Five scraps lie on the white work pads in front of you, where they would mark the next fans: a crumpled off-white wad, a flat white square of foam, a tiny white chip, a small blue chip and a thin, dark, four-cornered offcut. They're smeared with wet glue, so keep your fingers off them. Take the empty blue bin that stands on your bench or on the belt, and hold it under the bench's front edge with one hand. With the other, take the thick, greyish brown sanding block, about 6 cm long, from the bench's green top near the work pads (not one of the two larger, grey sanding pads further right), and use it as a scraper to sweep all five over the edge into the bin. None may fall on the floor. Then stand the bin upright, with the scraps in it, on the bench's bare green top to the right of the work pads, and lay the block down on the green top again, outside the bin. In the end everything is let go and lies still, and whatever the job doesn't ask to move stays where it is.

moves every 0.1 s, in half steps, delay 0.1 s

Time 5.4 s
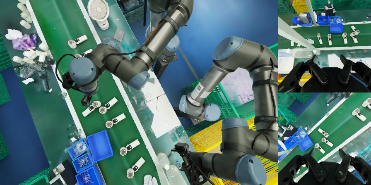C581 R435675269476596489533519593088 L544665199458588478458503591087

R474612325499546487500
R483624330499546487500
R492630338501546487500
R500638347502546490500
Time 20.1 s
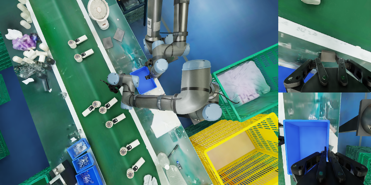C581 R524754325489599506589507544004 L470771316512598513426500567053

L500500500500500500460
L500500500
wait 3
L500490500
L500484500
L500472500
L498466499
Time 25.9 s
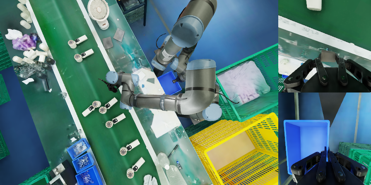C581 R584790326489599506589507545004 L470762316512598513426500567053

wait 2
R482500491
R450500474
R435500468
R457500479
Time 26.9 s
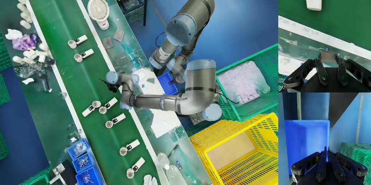C581 R576790322489599506589507545004 L470762316512598513426500567053

hold
L512498481500504500490
L546496432500512500490
L595496374499524502490
L638498339499532502490
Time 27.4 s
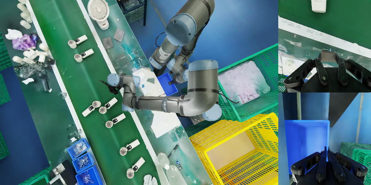C581 R576790322489599506589507545004 L477762305513598512431500572053

L658504343500534500490
L651510372501530498490
L609510418501520498490
L552506465500510500490
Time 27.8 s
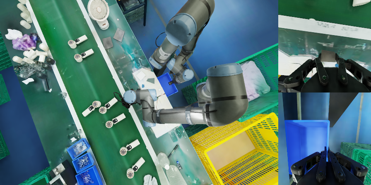C581 R576790322489599506589507545004 L503763281515598509446500584053

L514502491
hold
hold
hold
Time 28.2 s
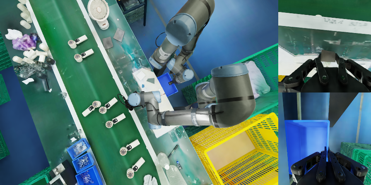C581 R576790322489599506589507545004 L505763280515598509447500585053

hold
L507510505
L514518508
L519526512
L518524509
L517520511
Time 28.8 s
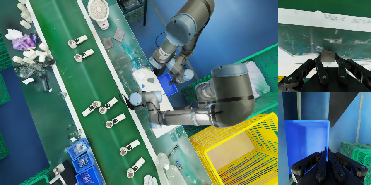C581 R576790322489599506589507545004 L507766281515599509447500585053

L517514511
L517512511
L515508510
L515504510
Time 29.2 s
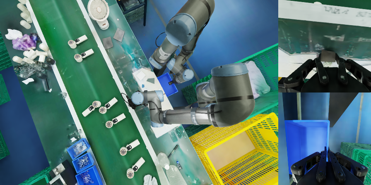C581 R576790322489599506589507545004 L510769282515598509447500585053

L515502510
L521502512
L525502514
L529500518
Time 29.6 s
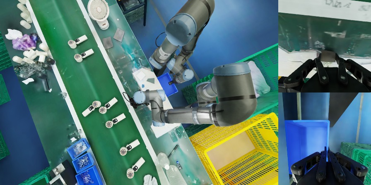C581 R576790322489599506589507545004 L514769284515598509447500585053

L529500518
L529500518
L529500518
L521500512
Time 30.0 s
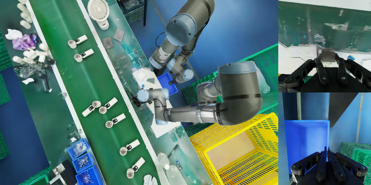C581 R576790322489599506589507545004 L518769287515598509447500585053

L523500513
L523500513
L529500518
L529500518
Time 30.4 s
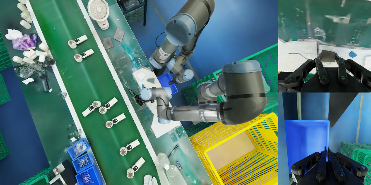C581 R576790322489599506589507545004 L523769289515598509447500585053

L529500518
L529500518
L521500512
L523500513
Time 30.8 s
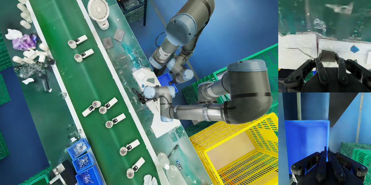C581 R576790322489599506589507545004 L528769292515598509447500585053

L525500514
L529500518
L529500518
L529500518
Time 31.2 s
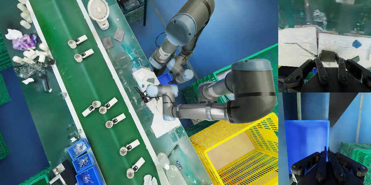C581 R576790322489599506589507545004 L533769295515598509447500585053

L529500518
L521500512
L523500513
L525500514
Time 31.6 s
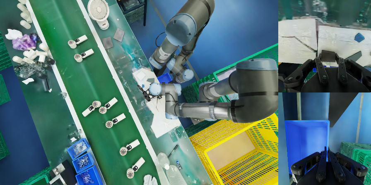C581 R576790322489599506589507545004 L537769297515598509447500585053

L528500517
L525500514
L521500512
L519500512
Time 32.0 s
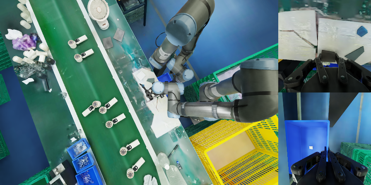C581 R576790322489599506589507545004 L542769299515598509447500585053

L517500511
L517500511
L516500508
L510500506
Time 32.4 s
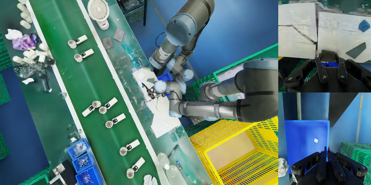C581 R576790322489599506589507545004 L545769301515598509447500585053

L505488504
L501476503
L499468502
L500468500
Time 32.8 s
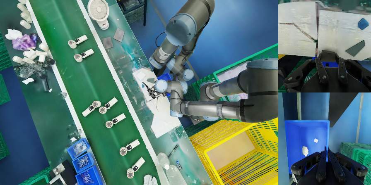C581 R576790322489599506589507545004 L546766301515598509447500585053

L499480502
L500490500
hold
hold
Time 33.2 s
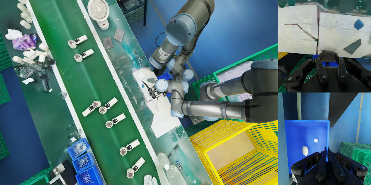C581 R576790322489599506589507545004 L545763301515598509447500585053

L492498503500504500490
L472492511500512500490
L443486520500524500490
L415482531500536500490
L393482544499546502490
L378484560499554502490
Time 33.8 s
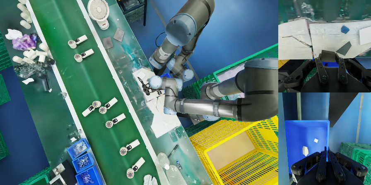C581 R576790322489599506589507545004 L532760306516599506464500593053

L370490574500560500490
L368496584500562500490
L372504592500564500490
L382512598498562499490
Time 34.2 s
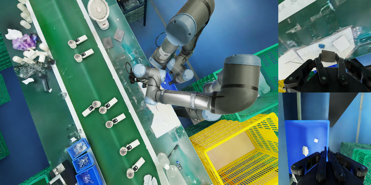C581 R576790322489599506589507545004 L511758318516599501497500600053

L397518597499560497490
L414522593499552497490
L434522581501544498490
L453520565499534497490
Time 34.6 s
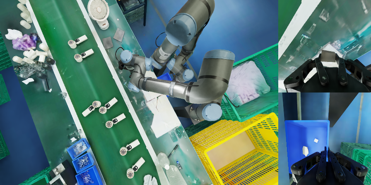C581 R576790322489599506589507545004 L492761335516599495532500595053

L473514541499522497490
L489508517498510499490
L498504506
hold
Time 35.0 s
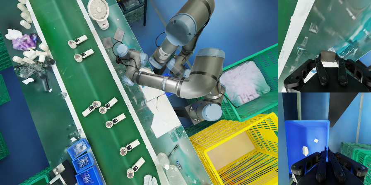C581 R576790322489599506589507545004 L487763342516598492544500590053

hold
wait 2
L503514499
L506524496
L509534495
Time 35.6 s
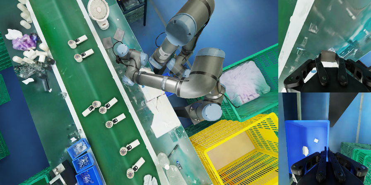C581 R576790322489599506589507545004 L487765342515598492544500590053

L506524496
L509518493
L514510491
L518508488
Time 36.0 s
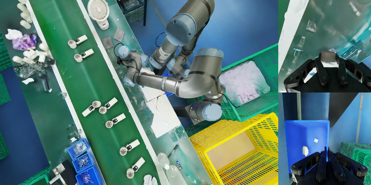C581 R576790322489599506589507545004 L489769341516598492544500590053

L515502489
L518500486
L526500484
L527496480
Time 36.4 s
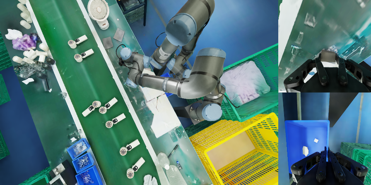C581 R576790322489599506589507545004 L493769339516598492544500590053

L527498480
L527498480
L528498483
L528498483
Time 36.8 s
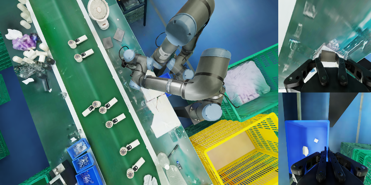C581 R576790322489599506589507545004 L498769336516598492544500590053

L523498485
L521498485
L524498483
L527498480
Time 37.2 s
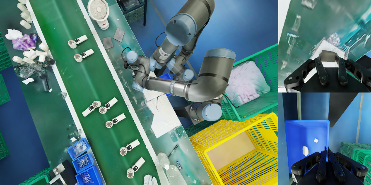C581 R576790322489599506589507545004 L502769334516598492544500590053

L529498481
L527498480
L529498481
L527498480
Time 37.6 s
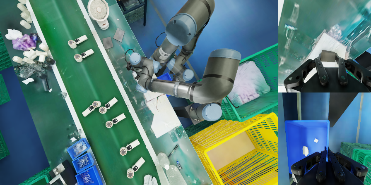C581 R576790322489599506589507545004 L508769330516598492544500590053

L523498485
L521498485
L524498483
L529498481
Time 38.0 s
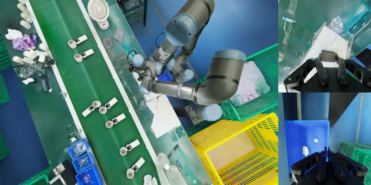C581 R576790322489599506589507545004 L512769328516598492544500590053

L528498483
L528498483
L527498480
L527498480
